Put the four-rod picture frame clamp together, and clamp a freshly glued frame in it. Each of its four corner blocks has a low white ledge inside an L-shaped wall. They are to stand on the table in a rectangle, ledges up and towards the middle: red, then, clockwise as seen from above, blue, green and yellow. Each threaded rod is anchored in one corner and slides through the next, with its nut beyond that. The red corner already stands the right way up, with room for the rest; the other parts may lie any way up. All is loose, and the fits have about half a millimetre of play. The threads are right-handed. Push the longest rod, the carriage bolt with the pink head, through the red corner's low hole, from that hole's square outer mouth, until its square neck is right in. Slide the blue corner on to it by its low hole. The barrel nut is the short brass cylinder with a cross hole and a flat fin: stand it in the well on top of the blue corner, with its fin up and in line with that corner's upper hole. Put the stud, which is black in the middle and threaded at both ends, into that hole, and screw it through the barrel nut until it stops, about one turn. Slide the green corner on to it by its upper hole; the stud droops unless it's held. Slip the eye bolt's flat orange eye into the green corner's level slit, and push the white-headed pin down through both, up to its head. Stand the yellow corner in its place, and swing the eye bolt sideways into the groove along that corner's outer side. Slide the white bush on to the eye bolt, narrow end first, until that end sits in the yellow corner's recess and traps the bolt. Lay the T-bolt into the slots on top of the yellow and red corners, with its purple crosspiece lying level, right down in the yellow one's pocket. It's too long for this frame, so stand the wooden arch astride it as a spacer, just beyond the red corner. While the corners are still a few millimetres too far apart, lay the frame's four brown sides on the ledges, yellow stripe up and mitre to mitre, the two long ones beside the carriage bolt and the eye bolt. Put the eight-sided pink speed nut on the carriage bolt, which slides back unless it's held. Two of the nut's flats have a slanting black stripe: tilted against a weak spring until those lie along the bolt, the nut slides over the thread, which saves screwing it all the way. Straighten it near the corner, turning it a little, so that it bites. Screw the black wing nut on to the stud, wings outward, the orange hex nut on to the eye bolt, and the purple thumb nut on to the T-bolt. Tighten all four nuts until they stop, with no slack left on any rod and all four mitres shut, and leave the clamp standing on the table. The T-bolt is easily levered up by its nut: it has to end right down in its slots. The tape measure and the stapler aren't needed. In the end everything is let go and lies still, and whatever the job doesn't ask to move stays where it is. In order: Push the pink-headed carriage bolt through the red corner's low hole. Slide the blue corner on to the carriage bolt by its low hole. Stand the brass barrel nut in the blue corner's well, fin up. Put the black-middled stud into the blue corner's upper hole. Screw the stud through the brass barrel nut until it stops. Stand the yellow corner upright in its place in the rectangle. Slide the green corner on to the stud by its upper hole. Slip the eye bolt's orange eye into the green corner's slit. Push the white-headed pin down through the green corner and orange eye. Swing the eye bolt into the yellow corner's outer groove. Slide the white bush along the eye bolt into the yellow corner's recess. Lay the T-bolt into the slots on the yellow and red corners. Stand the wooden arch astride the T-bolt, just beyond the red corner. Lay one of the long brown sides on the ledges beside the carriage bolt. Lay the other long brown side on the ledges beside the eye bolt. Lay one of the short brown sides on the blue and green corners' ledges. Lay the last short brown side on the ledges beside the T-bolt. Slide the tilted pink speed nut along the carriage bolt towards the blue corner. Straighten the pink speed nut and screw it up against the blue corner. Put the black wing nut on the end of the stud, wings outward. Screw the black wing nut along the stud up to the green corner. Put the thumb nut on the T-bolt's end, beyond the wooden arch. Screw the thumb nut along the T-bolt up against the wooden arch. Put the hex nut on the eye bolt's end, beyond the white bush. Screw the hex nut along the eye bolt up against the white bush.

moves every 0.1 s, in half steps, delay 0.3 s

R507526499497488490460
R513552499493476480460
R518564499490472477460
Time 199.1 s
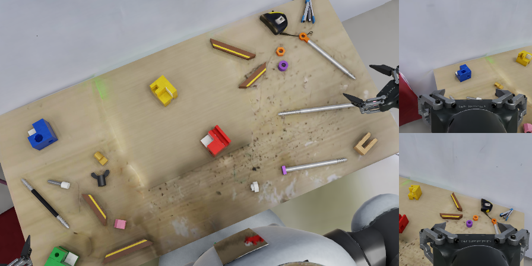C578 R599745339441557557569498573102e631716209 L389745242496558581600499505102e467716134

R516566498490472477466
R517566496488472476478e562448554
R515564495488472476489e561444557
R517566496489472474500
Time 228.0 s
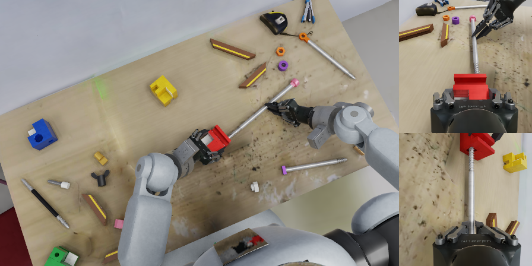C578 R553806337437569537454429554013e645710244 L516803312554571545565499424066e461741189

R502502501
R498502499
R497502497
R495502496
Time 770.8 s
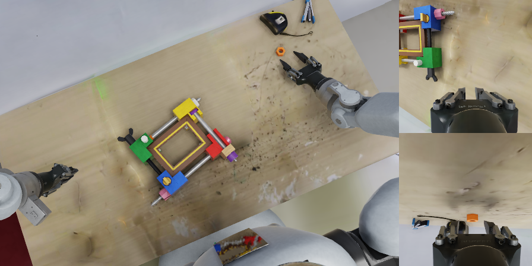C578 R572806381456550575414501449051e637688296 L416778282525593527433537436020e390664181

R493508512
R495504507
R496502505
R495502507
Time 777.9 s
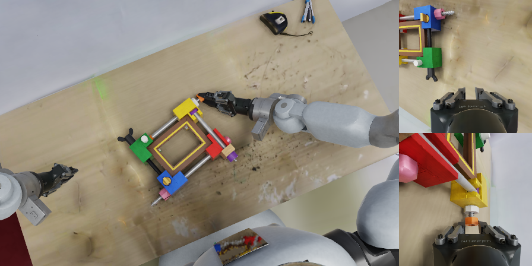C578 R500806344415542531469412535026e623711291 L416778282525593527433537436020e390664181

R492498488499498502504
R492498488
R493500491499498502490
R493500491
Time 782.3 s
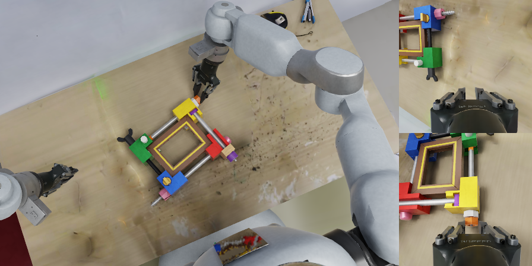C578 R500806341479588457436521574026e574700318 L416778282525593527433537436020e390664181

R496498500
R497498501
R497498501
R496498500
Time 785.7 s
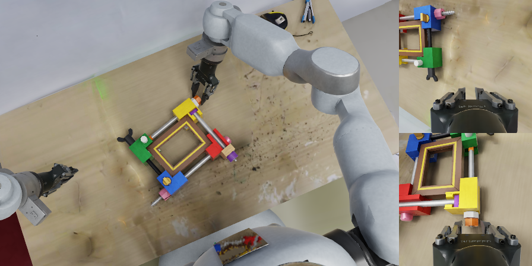C578 R500806341480587456436522573037e573700318 L416778282525593527433537436020e390664181

R495496491507500505500
R492494484514500508500
R496496477521498511500
R496498479526496515500
R501500481530496517500
R504502484530498517500
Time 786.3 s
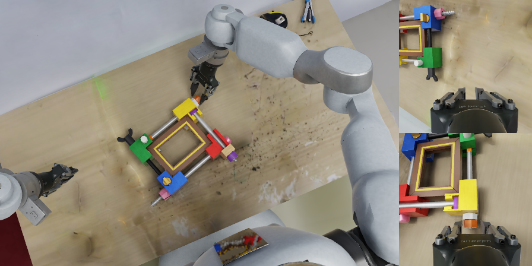C578 R499805341477589461436516575037e578700318 L416778282525593527433537436020e390664181

R504502484528498516500
R503502486528498516500e564494481
R503502486528500516500e560496479
R506504485529500514500
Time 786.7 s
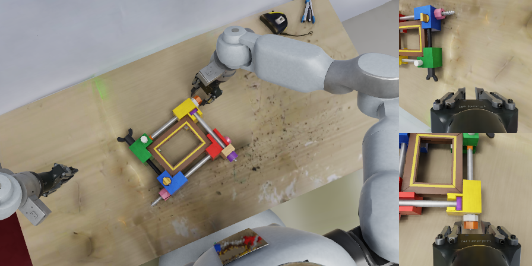C578 R498806341465593485436489576037e598700315 L416778282525593527433537436020e390664181

R504506484528500516500
R504506484528500516500
R508508486528502516500
R506508485528504516500
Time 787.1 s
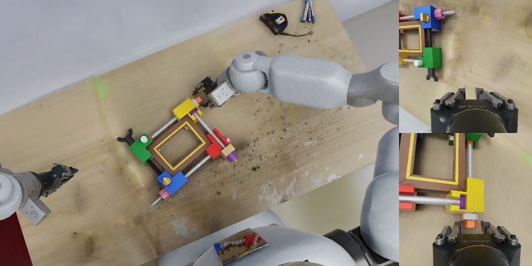C578 R498806341455589506439464571038e610700310 L416778282525593527433537436020e390664181

R507510488526504515500
R505508489525504517500
R506504496521504513500
R504502495514502508500
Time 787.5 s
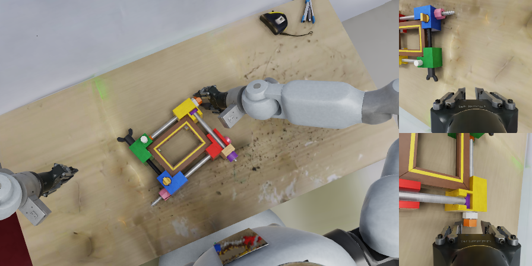C578 R499806342445579527447441561038e618702304 L416778282525593527433537436020e390664181

R500498500507502505500
R502502496
R501500498500500500481
R501500498500500500481
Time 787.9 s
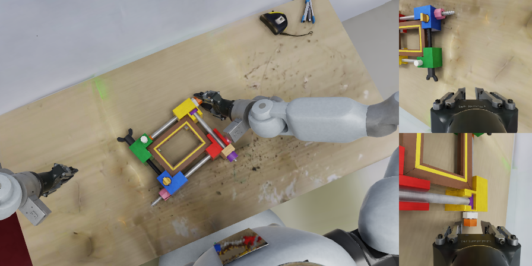C578 R499806343439569539454429553038e620705300 L416778282525593527433537436020e390664181

R501500498500500500487
R501500498500500500493
R501500498500500500493
R501500498500500500493
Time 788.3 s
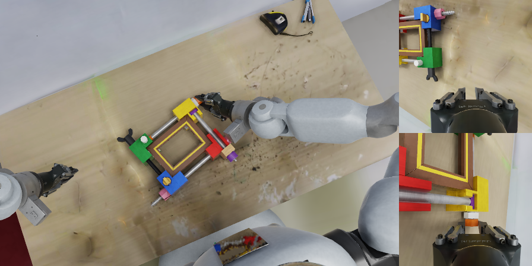C578 R499806342439569539454429553026e620705300 L416778282525593527433537436020e390664181

R497496501495500496490
R496494505489500489490
R494492508481500483490
R494492510477500482490
R495494511476498479504
R495496511476498479500
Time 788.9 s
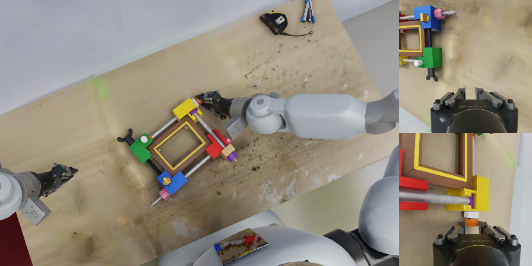C578 R499806342442573536451433556026e620704301 L416778282525593527433537436020e390664181

R497496514477500478490
R497498514477500478490
R498500514477502478490
R500500515477502478504
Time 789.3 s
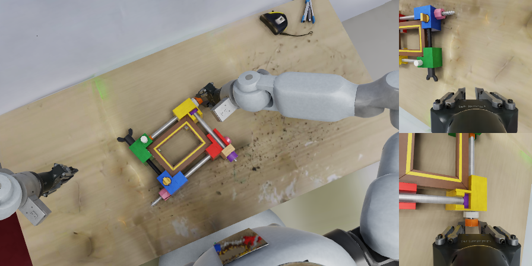C578 R500806342457588518441457568026e612700309 L416778282525593527433537436020e390664181

R502500516477500478500
R501502518477500478490
R503502519477502478490
R505502519477502478490
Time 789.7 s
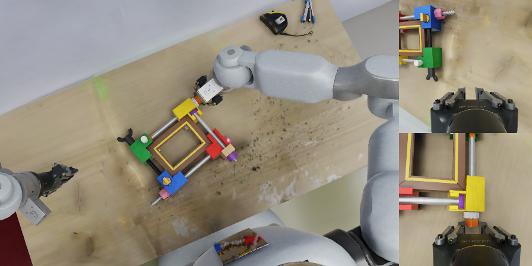C578 R500806342470596502436479574026e601699314 L416778282525593527433537436020e390664181

R504502517478502476504
R505502515478504476500
R502502512485504483490
R501500507493502491490
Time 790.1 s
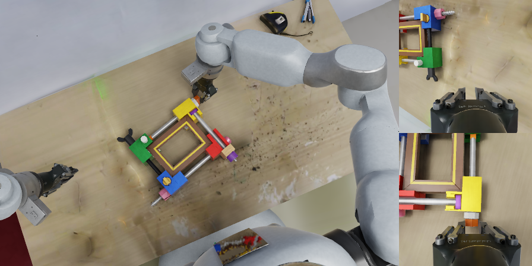C578 R500806341488597480434508574026e583697319 L416778282525593527433537436020e390664181

R499500502496500494504
R498498499496500494500e470484505
R496498498496500494490e475482507
R499498502499500497514
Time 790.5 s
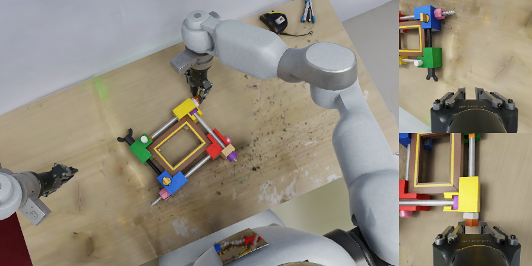C578 R500806341498595470436522573025e570696320 L416778282525593527433537436020e390664181

R499500502500500500513
R499500502500500500510
hold
hold
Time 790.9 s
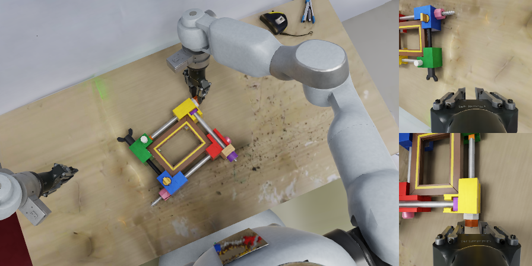C578 R499806341501595467437526573028e566695320 L416778282525593527433537436020e390664181

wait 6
R497498490507500505500
R492496482513500510500
R496496479518498518500
R498498480525498523500
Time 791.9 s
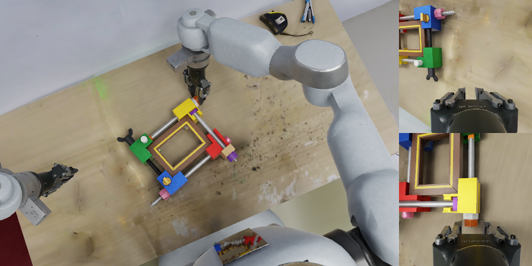C578 R499806341501595467437526573037e565695320 L416778282525593527433537436020e390664181

R507500483525498523500
R502500484524496525500
R503502488525498523500
R505502487525500523500
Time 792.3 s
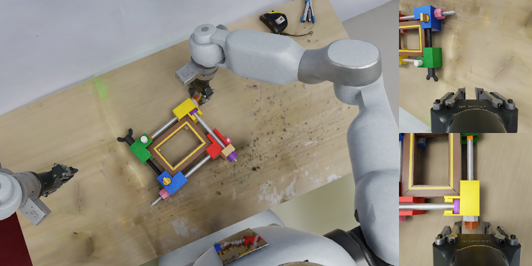C578 R498806340487598485436503576037e584694320 L416778282525593527433537436020e390664181

R503502488524500525500
R507504488525498523500
R508506490525498523500
R506506490525500523500
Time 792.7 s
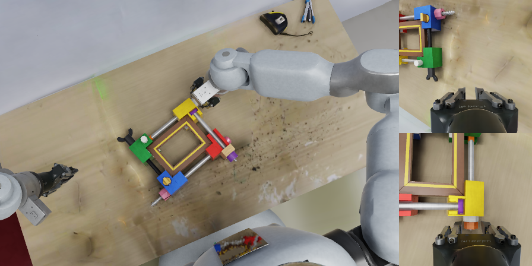C578 R498806341470595505437476574037e600696316 L416778282525593527433537436020e390664181

R510508491525500523500
R508508490525500523500
R509508493525500523500
R507506494525500523500
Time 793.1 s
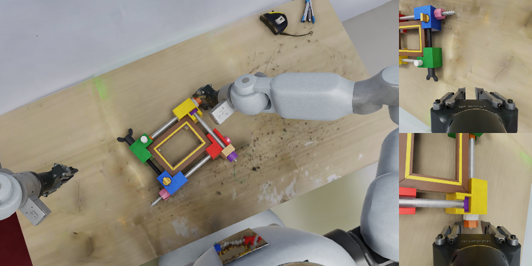C578 R498806341453585524443450565037e612699309 L416778282525593527433537436020e390664181

R506504496519500517500
R504502500513500510500
R501498503507502505500
R504502500
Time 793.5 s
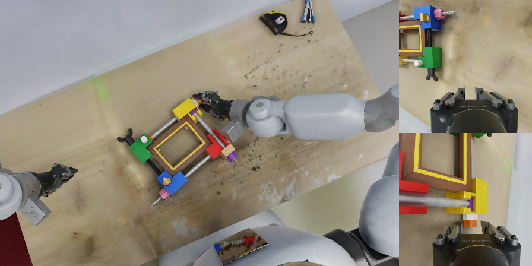C578 R498806342439569539454429553037e619703303 L416778282525593527433537436020e390664181

R502500501500500500481
R502500501500500500481
R502500501500500500487
R502500501500500500493
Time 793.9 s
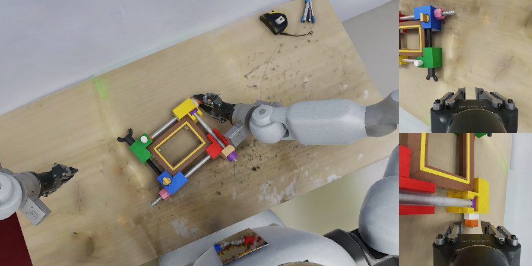C578 R498806342437566542456426551035e620704301 L416778282525593527433537436020e390664181

R502500501500500500493
R501500503500500500493
R500496504495500496490
R497492507489500491490
R498490510481502483490
R497492512476502479490
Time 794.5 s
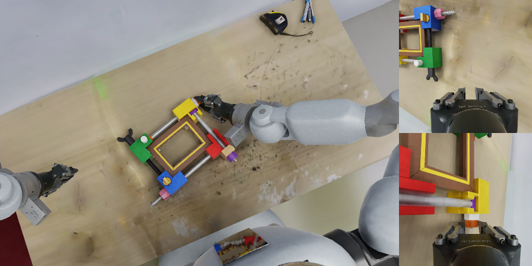C578 R498806342437566541456426551026e620704301 L416778282525593527433537436020e390664181

R497492514477500478490
R498494516477500478490
R499496517477500478490
R501496518477502478490
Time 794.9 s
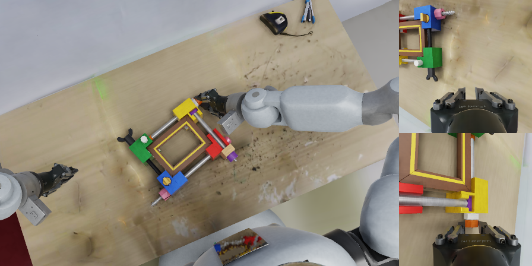C578 R499806342448580529447443562026e616700306 L416778282525593527433537436020e390664181

R502498520475502477490
R502500520475502477490
R504500521477502478490
R506500522477502478490
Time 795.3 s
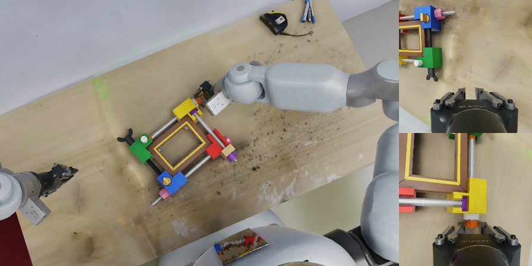C578 R499806341463592511438467571026e606697313 L416778282525593527433537436020e390664181

R506502522478502476490
R507502525478504476490
R506502522478504476490
R508502518478504474490
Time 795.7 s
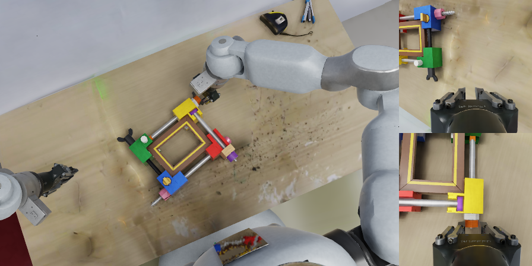C578 R499806341479597490434493575026e592695319 L416778282525593527433537436020e390664181

R505502515486504481490
R504502512495504491490
R501500507498502495490
R501498503496500494490e472486504
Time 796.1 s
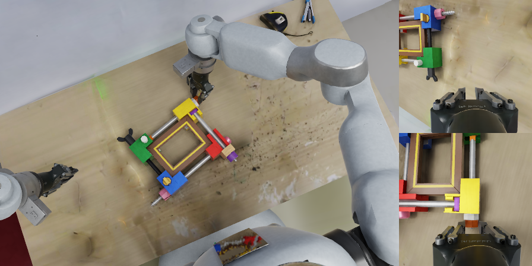C578 R499806341495596473435518574026e574694321 L416778282525593527433537436020e390664181

R500498500496500494490e474484505
R501500503500500496514
R499500502500500500513
R499500502500502500510
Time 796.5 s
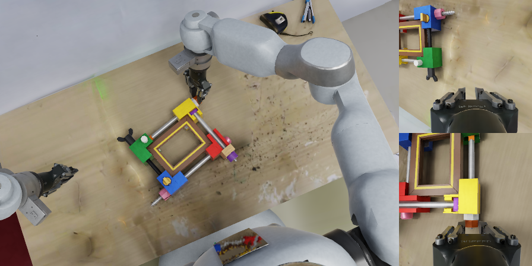C578 R499806340499595469436523574026e568693321 L416778282525593527433537436020e390664181

hold
hold
hold
hold
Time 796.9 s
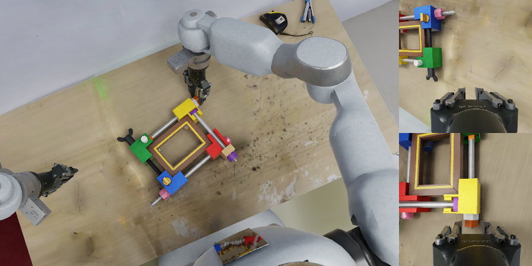C578 R499806341500595469437524574037e567693321 L416778282525593527433537436020e390664181

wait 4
R497498490507500505500
R493496480513500512500
R498496478518496518500
R499498480523496522500
R506500481523498522500
R505502483523496522500
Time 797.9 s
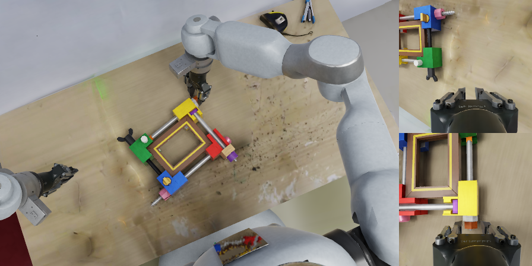C578 R498806340494597476437515576037e574692322 L416778282525593527433537436020e390664181

R506502485525496523500
R505504487525498523500
R508504486523498522500
R508504486523498522500
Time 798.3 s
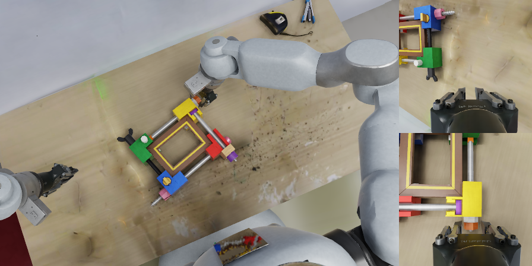C578 R498806340477597496436488576037e592692320 L416778282525593527433537436020e390664181

R509506489524500521500
R507508488524500521500
R507508488525498523500
R511508489525498523500
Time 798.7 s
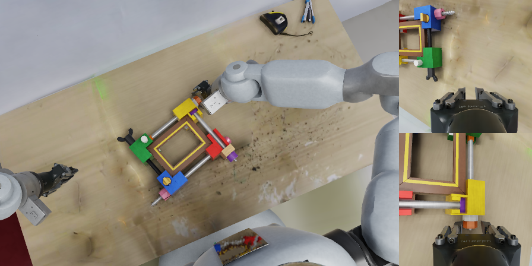C578 R498806341463592513439465571037e605694315 L416778282525593527433537436020e390664181

R510508491523500522500
R508508490524500521500
R505506493517498516500
R504504495511500511500
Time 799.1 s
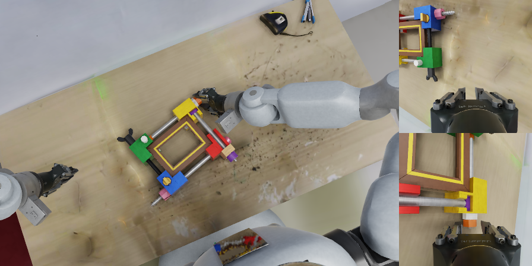C578 R498806342446577533449438560038e615698308 L416778282525593527433537436020e390664181

R503500503507500505500
R505504498
R503502499500500500481
R503502499500500500481
